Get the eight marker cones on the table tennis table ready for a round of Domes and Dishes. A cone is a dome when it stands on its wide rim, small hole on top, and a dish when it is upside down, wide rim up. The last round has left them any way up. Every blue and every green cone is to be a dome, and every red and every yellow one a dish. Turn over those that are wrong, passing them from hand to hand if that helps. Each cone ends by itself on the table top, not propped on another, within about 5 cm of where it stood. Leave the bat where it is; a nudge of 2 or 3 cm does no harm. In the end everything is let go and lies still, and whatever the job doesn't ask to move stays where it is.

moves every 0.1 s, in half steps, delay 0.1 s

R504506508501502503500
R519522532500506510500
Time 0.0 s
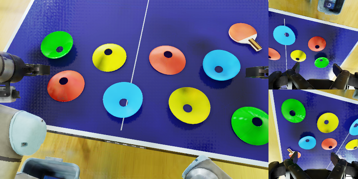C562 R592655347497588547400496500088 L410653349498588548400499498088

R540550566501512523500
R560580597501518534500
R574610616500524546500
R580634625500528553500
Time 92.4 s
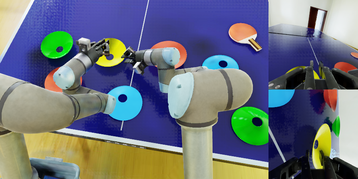C562 R476743426430559540449419530030 L457704423540535585591485462018

R508482498
R509480497
R511480495 L500494500
R513478495 L500486500
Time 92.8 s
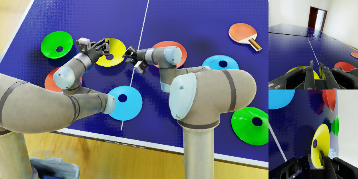C562 R477740425430559540449419530030 L457704423540535585591485462018

R516474494 L500480500
R516472494 L500480500
R514472493 L500482500
R513472495 L500482500
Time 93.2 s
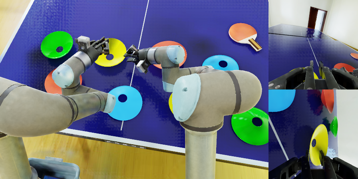C562 R479736424430559540449419530030 L457701423540535585591485462018

R509482497 L500488500
R506490499 L500494500
hold
R500496500
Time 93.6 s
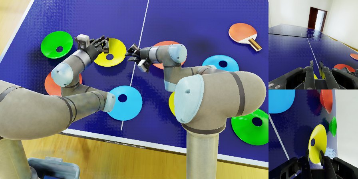C562 R481734423430559540449419530030 L457699423540534585591485462018

R501496503
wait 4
L472502512498496499500
L398508539499484497500
L300516567499470497500
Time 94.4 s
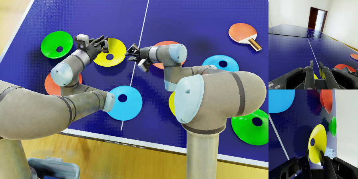C562 R481734423430559540449419530030 L457699423540535585592485463018

L220526573501460496500
L303518545499472497500
L297522528499472497500
L307520514499474497500
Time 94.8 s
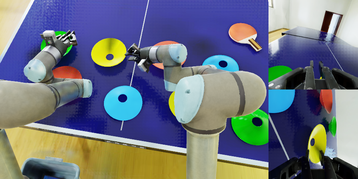C562 R481734423430559540449419530030 L415702435523534591597483483018

L292522511501472498500
L405514501501488498500
L478506500
hold
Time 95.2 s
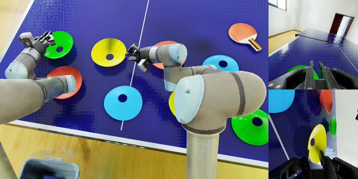C562 R481734423430559540449419530030 L388704436511533594598482495018

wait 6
R492500504
R469502520
R434504540
R394508556499500497500
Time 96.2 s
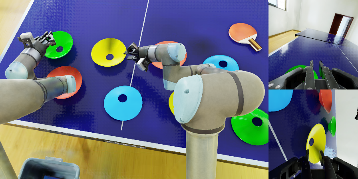C562 R478733426430559541449419530030 L388704436511533594598482495018

R363510562
R337510561
R320510551
R311508536
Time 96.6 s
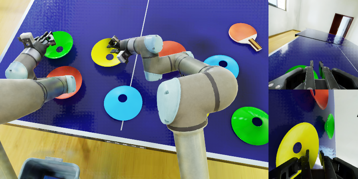C562 R453734437431560541448420529030 L388704436511533594598482495018

R312508520
R322506505
R345506493499500502500
R378506487
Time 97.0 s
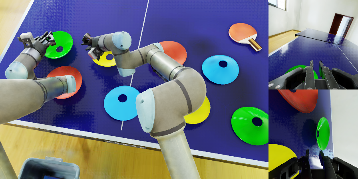C562 R421734441431559541448420529030 L388704436511533594598482495018

R424506487
R465506491
R491506496
R498506499
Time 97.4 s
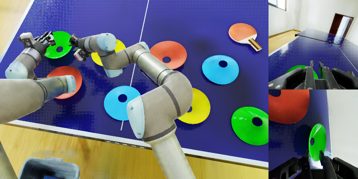C562 R408734439430559541449419529030 L388704436511533594598482495018

R498506499
R498506499
hold
hold
hold
